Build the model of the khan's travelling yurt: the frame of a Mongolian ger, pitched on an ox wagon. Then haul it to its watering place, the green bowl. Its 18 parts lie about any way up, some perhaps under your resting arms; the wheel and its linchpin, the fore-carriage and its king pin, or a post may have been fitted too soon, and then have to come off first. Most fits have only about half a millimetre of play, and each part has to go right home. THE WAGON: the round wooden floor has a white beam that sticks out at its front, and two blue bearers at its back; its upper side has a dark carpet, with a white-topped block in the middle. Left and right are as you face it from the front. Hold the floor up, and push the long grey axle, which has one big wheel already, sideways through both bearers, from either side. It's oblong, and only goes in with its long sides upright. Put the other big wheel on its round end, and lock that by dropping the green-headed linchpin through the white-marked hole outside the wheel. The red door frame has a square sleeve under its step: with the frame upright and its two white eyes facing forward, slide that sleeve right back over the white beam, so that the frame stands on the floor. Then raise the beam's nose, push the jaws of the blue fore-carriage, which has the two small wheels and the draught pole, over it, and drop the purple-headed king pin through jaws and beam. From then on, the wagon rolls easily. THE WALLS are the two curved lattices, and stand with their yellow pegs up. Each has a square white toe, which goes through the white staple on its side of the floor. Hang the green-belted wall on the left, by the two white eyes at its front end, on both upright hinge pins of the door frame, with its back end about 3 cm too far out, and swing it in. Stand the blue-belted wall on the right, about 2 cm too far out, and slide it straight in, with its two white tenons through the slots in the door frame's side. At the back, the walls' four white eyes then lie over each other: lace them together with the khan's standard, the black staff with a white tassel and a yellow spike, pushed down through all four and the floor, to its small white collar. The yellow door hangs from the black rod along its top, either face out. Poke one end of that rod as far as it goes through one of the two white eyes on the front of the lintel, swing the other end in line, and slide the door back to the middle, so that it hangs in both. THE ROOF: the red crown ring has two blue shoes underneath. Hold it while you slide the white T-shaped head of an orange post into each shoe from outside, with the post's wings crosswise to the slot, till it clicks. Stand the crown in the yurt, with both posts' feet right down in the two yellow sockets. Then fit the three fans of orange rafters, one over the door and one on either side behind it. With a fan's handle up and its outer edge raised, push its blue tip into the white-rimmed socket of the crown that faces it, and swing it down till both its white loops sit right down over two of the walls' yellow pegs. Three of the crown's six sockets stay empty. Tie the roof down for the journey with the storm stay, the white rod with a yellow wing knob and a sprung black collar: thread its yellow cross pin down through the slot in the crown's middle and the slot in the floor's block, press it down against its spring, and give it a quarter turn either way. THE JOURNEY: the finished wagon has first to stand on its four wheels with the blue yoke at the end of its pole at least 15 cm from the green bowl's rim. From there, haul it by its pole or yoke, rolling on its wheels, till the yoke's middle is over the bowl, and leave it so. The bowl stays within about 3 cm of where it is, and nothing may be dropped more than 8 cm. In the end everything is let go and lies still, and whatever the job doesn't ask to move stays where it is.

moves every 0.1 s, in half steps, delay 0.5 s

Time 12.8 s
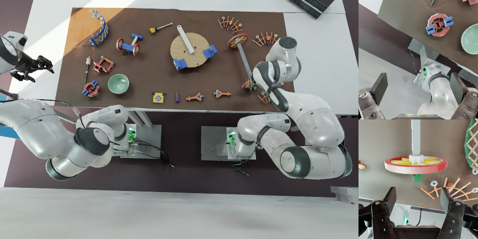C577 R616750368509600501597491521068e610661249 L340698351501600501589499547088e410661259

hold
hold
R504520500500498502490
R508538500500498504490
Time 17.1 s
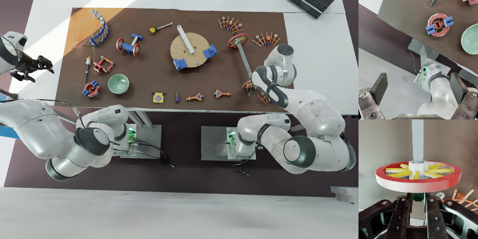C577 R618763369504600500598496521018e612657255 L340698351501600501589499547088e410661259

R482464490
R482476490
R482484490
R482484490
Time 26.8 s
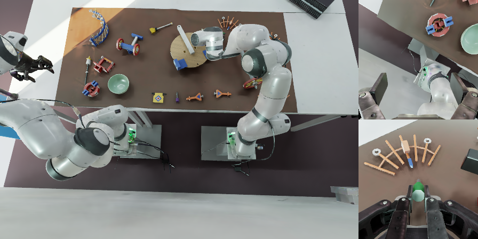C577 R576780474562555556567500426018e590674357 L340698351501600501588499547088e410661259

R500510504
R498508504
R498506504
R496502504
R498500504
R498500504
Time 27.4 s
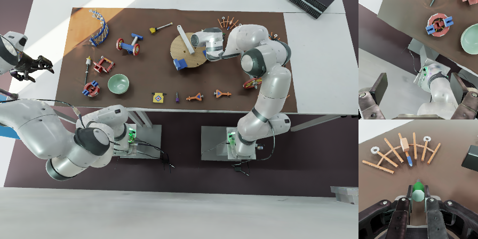C577 R576781474562554556567500426018e589675358 L340698351501600501588499547088e410661259

hold
R498500502500502500514
hold
R498500500500502500516
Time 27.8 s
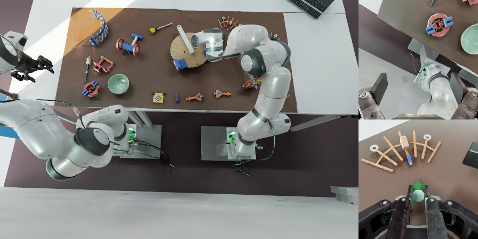C577 R576782474562555556567500426018e589675358 L340698351501600501588499547088e410661259

R500500498500502500508
hold
R502500496
R492484486
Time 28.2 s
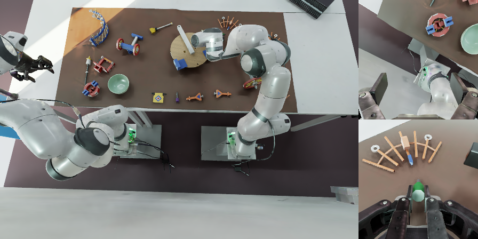C577 R576781474562555557568500426029e589675358 L340698351501600501588499547088e410661259

R480470478
R471448465
R463430455
R459410445
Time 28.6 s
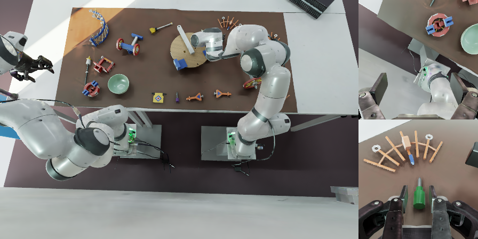C577 R575782474561555557568501426034e589675358 L340698351501600501588499547088e410661259

R461400437
R477422442494500498500
R495450450492498496500
R511476458492498496500
R517492464490500496500
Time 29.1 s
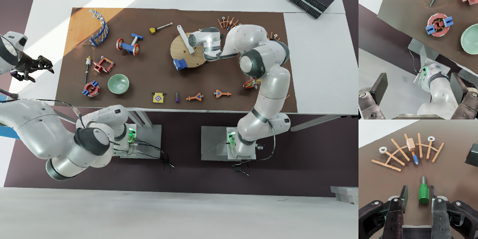C577 R569776473561554557567503426034e587673355 L340698351501600501588499547088e410661259

R517496468490500496500
R515494472492500498500
R512490476494500498500
R510490482
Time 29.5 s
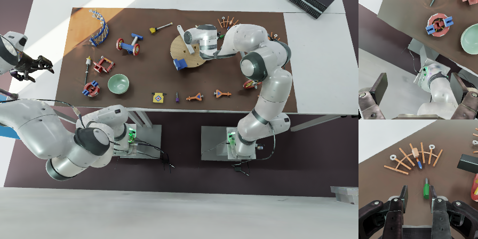C577 R565766469561553558567504426034e586669351 L340698351501600501588499547088e410661259

R504492488
R500496494
hold
R498504502
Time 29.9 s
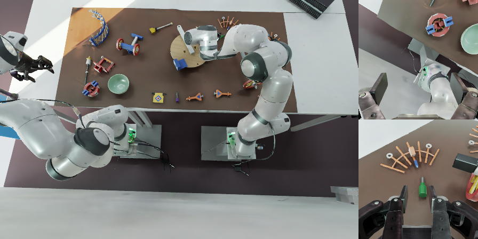C577 R566767467562554556567501426034e586668350 L340698351501600501588499547088e410661259

R498504504
R498504506
R498504506
R498504506
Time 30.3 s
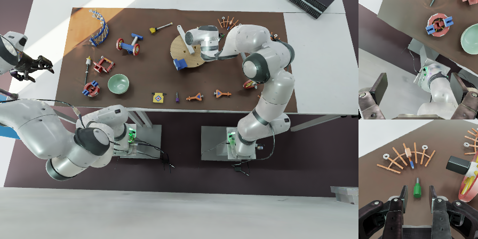C577 R567765465562554556567500426034e587666348 L340698351501600501588499547088e410661259

R498504506
R498504506
R498504506
R478476492494484502507
R458448479488470504507
R443424465484458504515
R443404447482452504508
R447406435482448504515
R451416429482448504507
R455434427482448502515
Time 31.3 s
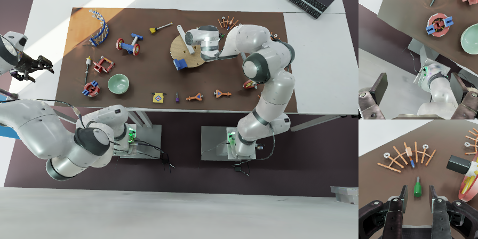C577 R562764465557558558572498431041e588663345 L340698351501600501588499547088e410661259

R455448429482450502508
R453464431482450502515
R451474433482450502508
R451486435482450502511
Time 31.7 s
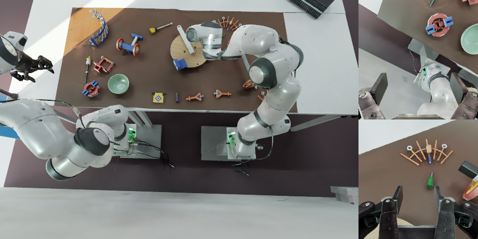C577 R552751460539566565588495452057e591657335 L340698351501600501588499547088e410661259

R451494437482450504500
R449504437482450504500
R449512437484450504500
R449524437484450504500
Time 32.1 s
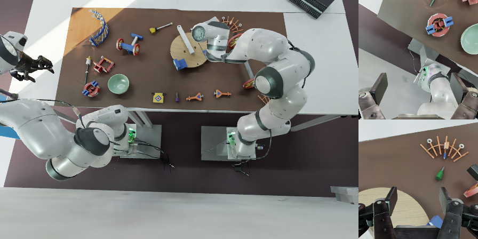C577 R542746452521573565597493477072e592651325 L340698351501600501588499547088e410661259

R449534437484450504500
R453544445486454502500
R459548455488460502500
R467544465490468502500
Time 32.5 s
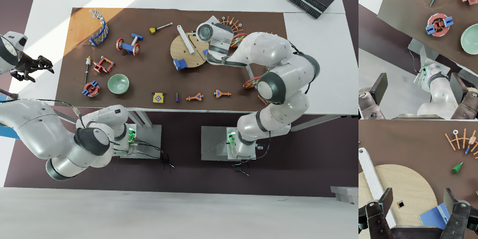C577 R534747446504579561600494500076e593650321 L340698351501600501588499547088e410661259

R470546479492476504500
R476544492494482504500
R480542500496486504500
R482540502496490504500
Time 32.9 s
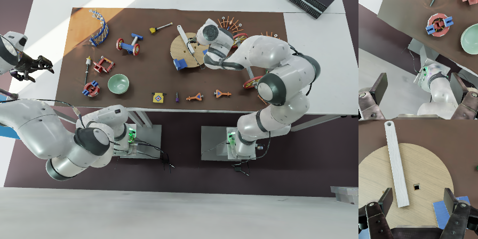C577 R526753438489585552597497526076e593650321 L340698351501600501588499547088e410661259

R482532504498490504500
R482526506498492504500
R484522508500492502500
R484520510500492502500
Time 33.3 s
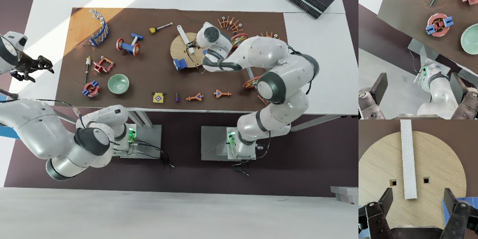C577 R523758436485586548594498533076e593650323 L340698351501600501588499547088e410661259

R484520512502492502500
R484514512502492502500
R488512512502494502500
R490508512502494500500
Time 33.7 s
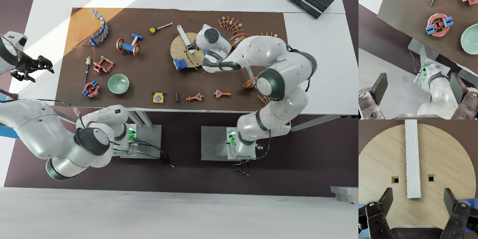C577 R522762435483587546593500536076e593652326 L340698351501600501588499547088e410661259

R492504512502494500500
R492504510504494500500
R492504510
R494504508
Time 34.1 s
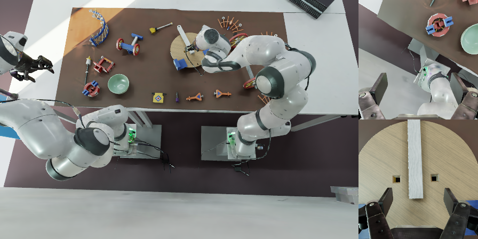C577 R521764435482587545593501537076e593652327 L340698351501600501588499547088e410661259

R494504506
R496502504
R496500500
hold
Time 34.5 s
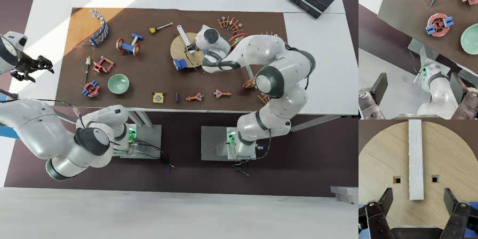C577 R520764436481587546592500539076e593653328 L340698351501600501588499547088e410661259

hold
hold
hold
hold
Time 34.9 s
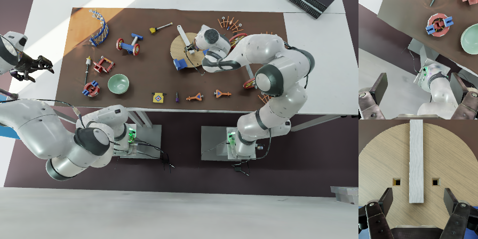C577 R520765437480587546592500540076e593653329 L340698351501600501588499547088e410661259

hold
hold
hold
hold
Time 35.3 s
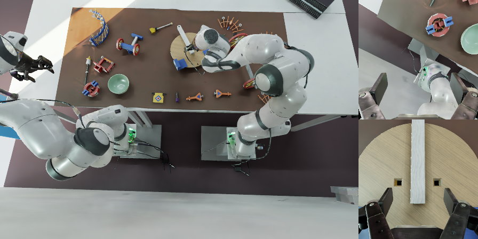C577 R519765437480587546592500540076e593653330 L340698351501600501588499547088e410661259

R498514506
R494526512
R490534518
R486540520
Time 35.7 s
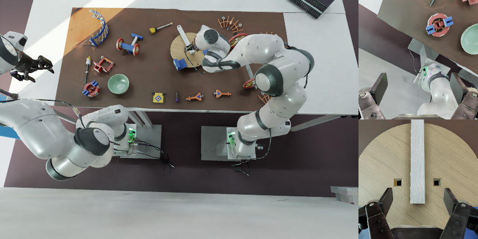C577 R519765437480587546592500539076e593653330 L340698351501600501588499547088e410661259

R484534518
R486530518
R486526518
R486524518
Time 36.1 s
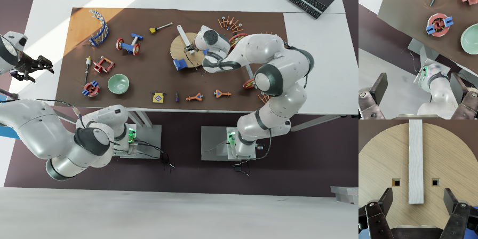C577 R520766437481586547592499539076e592654331 L340698351501600501588499547088e410661259

R486524516
R486526516
R488526516
R490520514
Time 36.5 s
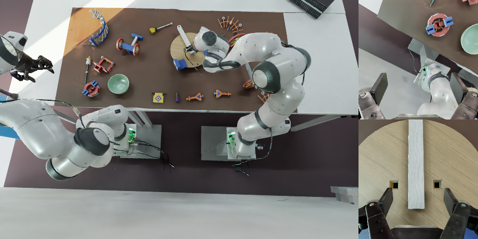C577 R519770439481586547592499539076e592656334 L340698351501600501588499547088e410661259

R490516512
R490510508
R492508508
R492506506
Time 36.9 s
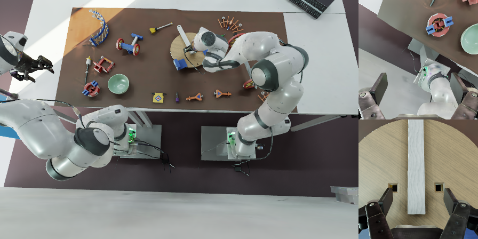C577 R518772440481586547592499539076e591657337 L340698351501600501588499547088e410661259

R494508506
R494508506
R496506504
R496504504
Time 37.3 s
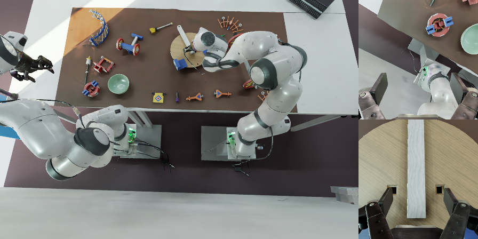C577 R518773441481586546592499539076e591658338 L340698351501600501588499547088e410661259

hold
hold
hold
hold
hold
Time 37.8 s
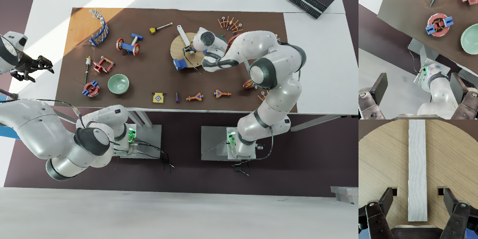C577 R517774442480587546592500539076e591658339 L340698351501600501588499547088e410661259

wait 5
R502498498500500500460
R502498498498500500460
R502498498498500500460
R502498498498500500460
R502498498498500500460
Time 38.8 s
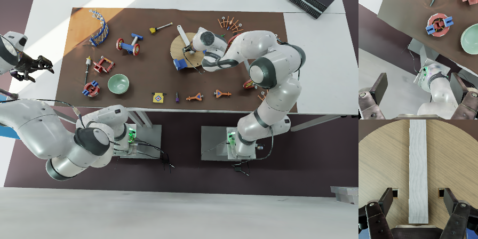C577 R517774442480587546592500539076e590659339 L340698351501600501588499547088e410661259

R502498498498500500467
R502498498498500500474
R502498498500500500474
R502498498500500500474
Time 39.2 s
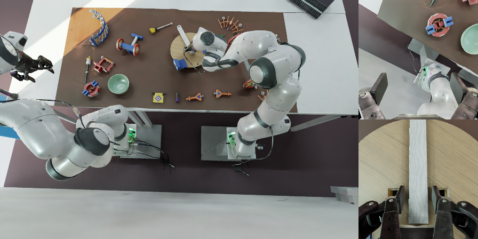C577 R517774442480587546592500539034e591659339 L340698351501600501588499547088e410661259

hold
hold
hold
hold
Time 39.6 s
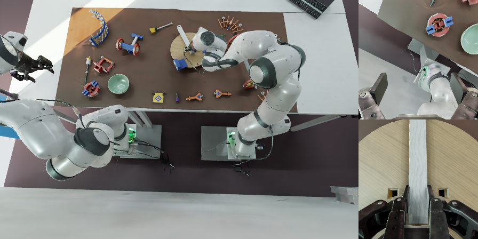C577 R517774442480587546592500539027e591659339 L340698351501600501588499547088e410661259

hold
hold
hold
hold
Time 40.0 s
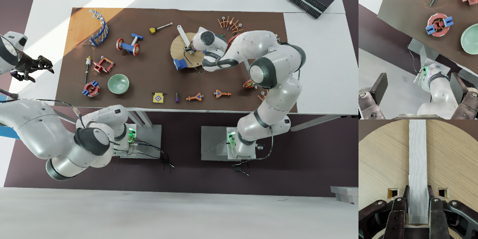C577 R517774442480587546592501539027e591659339 L340698351501600501588499547088e410662259

R500474494496500500490 L530502505502506502500
R500450492492500500490 L560502507506510502500
R500428490490500498490 L588504510510514502500
R504430492 L582504508512512500500
R504430490492502498490 L590504508514512498491
R502436486486504498490 L596506510516512496491
R498438484480504498490 L606506514516512496492
R498448492486502498490 L588506512514510496500
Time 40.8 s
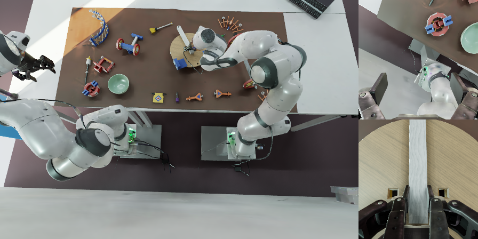C577 R516771441479589541592503539027e592658338 L344698352499600501590500543088e411663257

R494446496482502500490 L590506512514510498496
R492448494478504502490 L594508514514512498495
R492444490472504501490 L606508516516512496500
R492450498480504502490 L586506514514510496500
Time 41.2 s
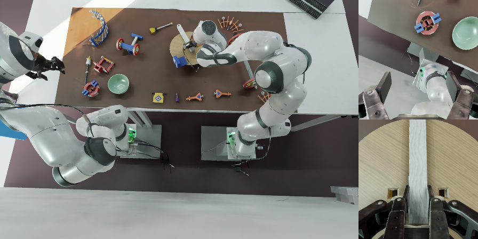C577 R517763437480592534592505538027e593655333 L356698352498600506593499537079e414669251

R490448498478504502490 L588506512514510496500
R490450496476504502490 L592506514516512496500
R488448490472504501490 L606506516516514496500
R488456498478504502490 L586504512514510496500
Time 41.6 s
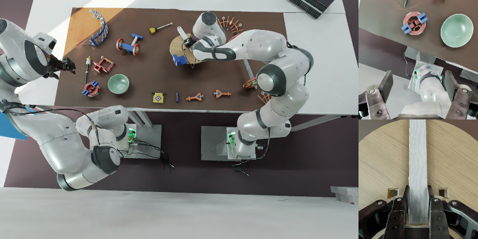C577 R516757433481596522593510536027e594653330 L370699354498599512595499530075e415675245

R486458500476504504490 L588504510514510498491
R484462500472504503490 L594504510514512496491
R482462496468504505490 L606504514516514496492
R480468506474502505490 L586504510512510496500
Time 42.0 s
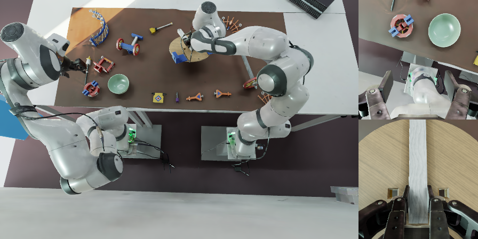C577 R516752430483598511593513533027e594653330 L380700356498599516597498524075e415680241

R478470506474504507490 L588506510514510496500
R478470504470504505490 L594504510514512494500
R478468498466506505490 L606504512514514494500
R478472504472506505490 L586504508512512496500
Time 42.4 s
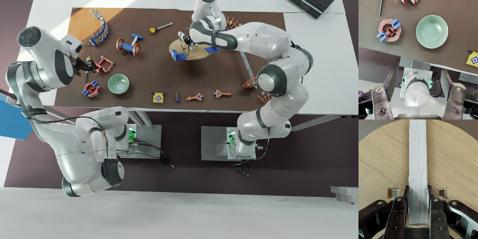C577 R516747426484599499594515530027e594654331 L391700357498598521598498518066e415685237

R476474504472508503490 L588504508512512496491
R476476500470508503490 L592504508512512496491
R476472494466510501490 L604504508514514494492
R478478502472510501490 L586504506512512494500
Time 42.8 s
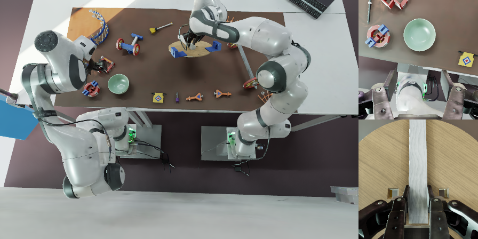C577 R515742423483597485594521528027e594656336 L405701359499596527599498511066e414689235

R480480502470512501490 L588504506512512494500
R482480500468512499490 L592504506512514494500
R482478496464512499490 L604504506512516494500
R484484502470512499490 L586504504510512496500
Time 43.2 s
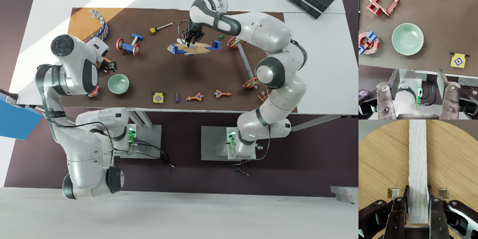C577 R514738420482594472594525525027e594660341 L416702361499595532600499505057e412692233

R482486504470512497490 L588504504510512496500
R484488500468512497490 L592504504510512494500e472502495
R484484494464512495490 L604504506512514494500e472496497
R484490500470512495490 L586504502508512494500
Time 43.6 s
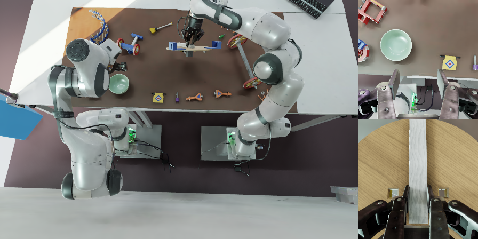C577 R513735416481590460594529520027e594664347 L428702362501593537600500498057e410694232

R484492502470512495490 L592504504508514494500
R484492498466512495490 L596504506506516494500
R484490492462512495490 L608504510508516494500
R486494498470512495490 L590506508504512494500
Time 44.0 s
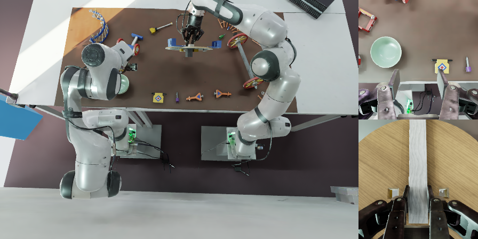C577 R512732414481584449594531516027e593668352 L438702364502591542600501493057e408694231

R486498500470512493490 L594506508502514494500
R488498496466512493490 L602502508502516494500
R486494490462510493490 L616500508504518494500
R488498496470510493490 L600498504502516496500
